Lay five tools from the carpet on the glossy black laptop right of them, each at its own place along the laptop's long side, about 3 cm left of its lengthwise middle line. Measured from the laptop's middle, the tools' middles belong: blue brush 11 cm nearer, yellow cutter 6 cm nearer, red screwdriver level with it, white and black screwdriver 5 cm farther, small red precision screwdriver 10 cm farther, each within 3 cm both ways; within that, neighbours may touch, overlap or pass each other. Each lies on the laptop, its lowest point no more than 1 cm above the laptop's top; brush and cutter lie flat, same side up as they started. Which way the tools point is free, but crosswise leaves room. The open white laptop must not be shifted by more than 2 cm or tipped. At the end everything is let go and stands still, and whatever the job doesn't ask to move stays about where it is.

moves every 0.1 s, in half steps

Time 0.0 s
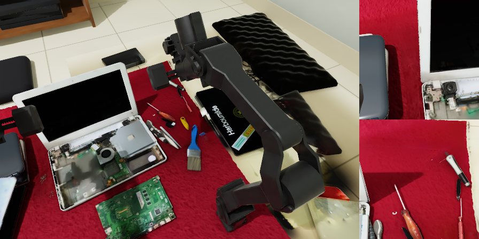C550 R493604388466562571590498544087 L393607338469566569591501541086

R502502502498500498500
R511504506492500493500
R524508509485502489500
R535512511478502484500
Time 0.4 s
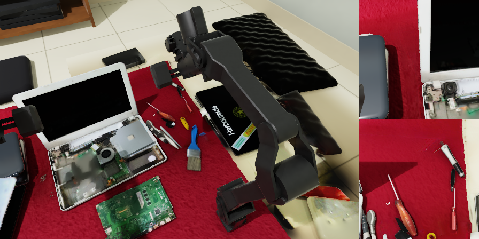C550 R496606389471569566590496544086 L393608338469566569591501541086

R545514511474502483500
R551512510470500484500
R554514505466500485500
R553512499467500487500
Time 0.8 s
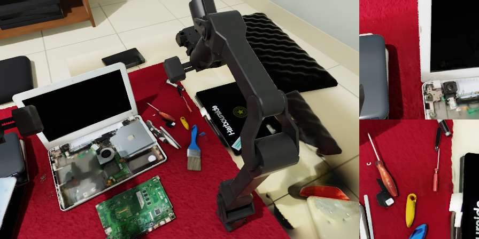C550 R507609391480585549590496544086 L393608338468566568591501541086

R550510496469500490500
R543506493472500494500
R531504493479500496500
R519502494487500499500
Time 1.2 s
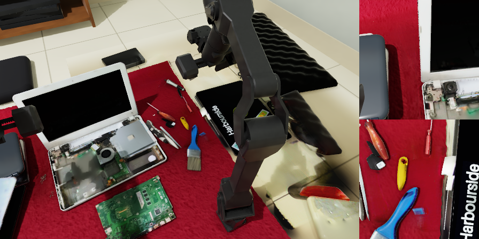C550 R515610390483593534590500544086 L393608338468566568591501541086

R508500498
hold
hold
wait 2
R497506496498502500500
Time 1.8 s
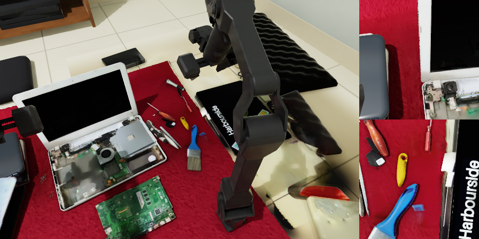C550 R515610390483593532590501544086 L393608338468566568591501541086

R490522490494506501500
R482546481486514501500
R478566472480522502500
R475584460476526501500
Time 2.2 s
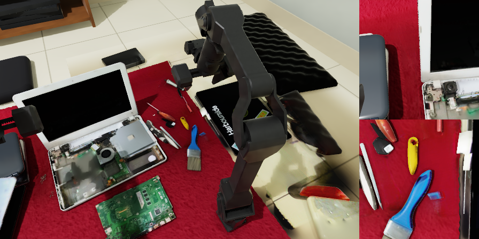C550 R511620385486596524594506534086 L393608338468566568591501541086

R477596450475530499500
R479602439473532498500
R484602432474532493500
R491596428476530491500
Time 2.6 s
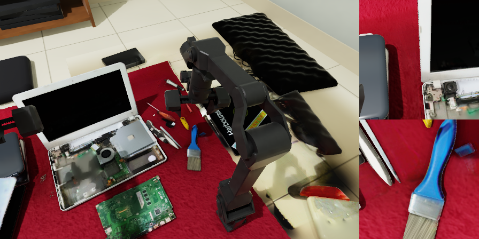C550 R507640372493599508599506513086 L393608338469566568591501541086

R497588429480528490500
R501572438486526491500
R504554452490520492500
R504532471493512495500
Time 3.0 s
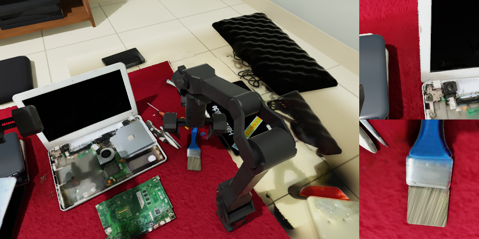C550 R508653360500600499600500496086 L393608338468566568591501541086

R503512487
hold
hold
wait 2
R500512502502500500495
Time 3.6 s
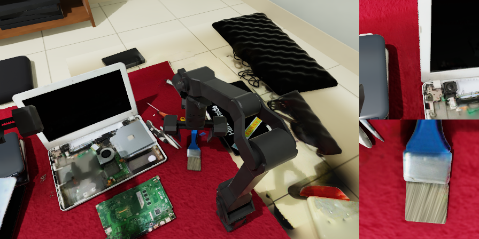C550 R508654360500600498600500495085 L393608338469566568591501541086

R501524504502500500495
R503530504500500500490
R503530504500502500490
R503530504500502500495
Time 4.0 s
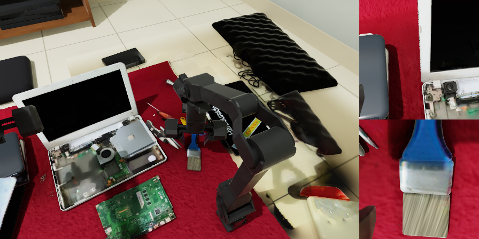C550 R508660360500600499600500495068 L393608338469566568591501541086

R500520502
R501520504500500500495
R501524504500500500493
R503530504
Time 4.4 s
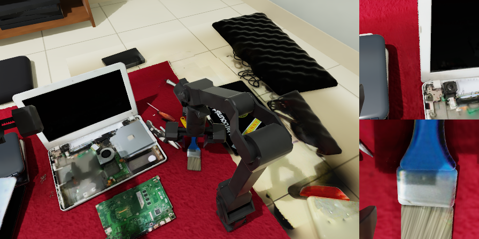C550 R509664361500600499600500494066 L393608338469566568591501541086

R502530502
R503532504
R500520502
R500520500
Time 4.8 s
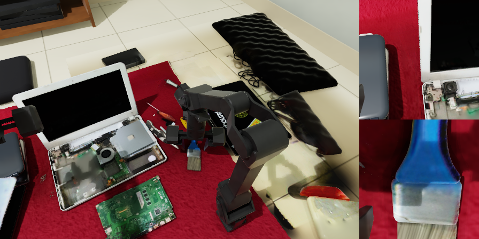C550 R509669361500600499600500494068 L393608338469566568591501541086

R500526500
R500532500
R500518500
R500512500
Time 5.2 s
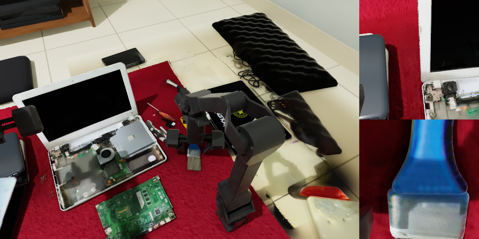C550 R509674361500600499600500495068 L393608338469566568591501541086

R500514502
R500512500500502500495
R500506500500502500495
R500502500500500500490
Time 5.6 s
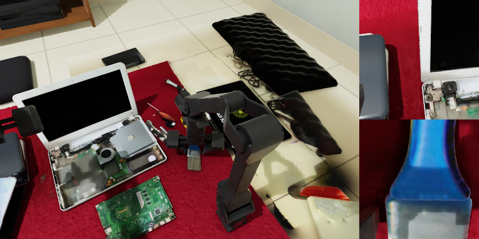C550 R509675361500600499600500494059 L393608338469566568591501541086

R500502498498500500490
R500500500500500500490
R500500500500500500490
R500500500500500500490
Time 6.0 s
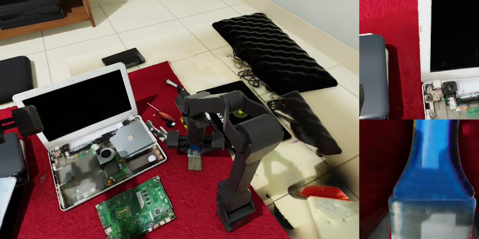C550 R509676361500600499600500494046 L393608338469566568591501541086

R500500498500500500490
R500488498500500500495
R500476500500500500495
R500470500500500500495
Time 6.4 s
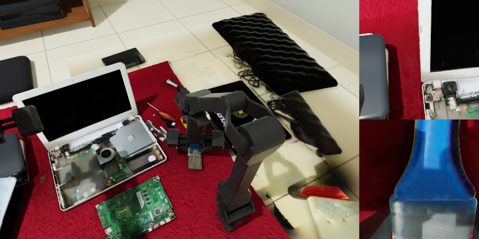C550 R509673361500600499600500494045 L393608338469566568591501541086

R500470500500500500505
R498470502
R500468502
R500468500
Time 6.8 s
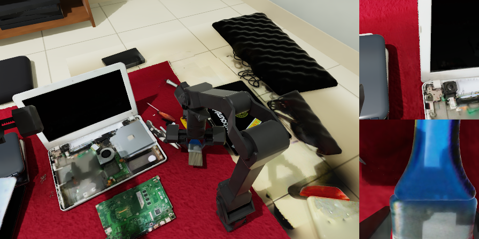C550 R509667361500600499600500494045 L393608338469566568591501541086

R500476500
R498488500
hold
hold
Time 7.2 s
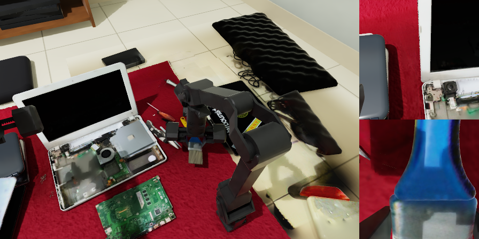C550 R509665361500600499600500494045 L393608338469566568591501541086

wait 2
R508500507500506500500
R530500518500518500500
R560498534500536500500
R587498543500552500500
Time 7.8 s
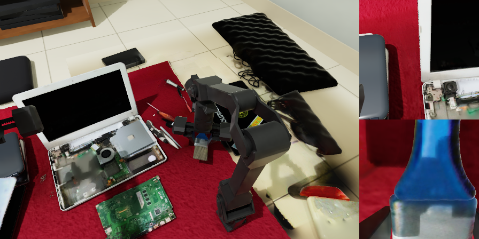C550 R517664366500600499597500477045 L393608338469566568591501541086

R609498542500562500500
R622500536500566500500
R624500525500564500500
R615500513500558500500
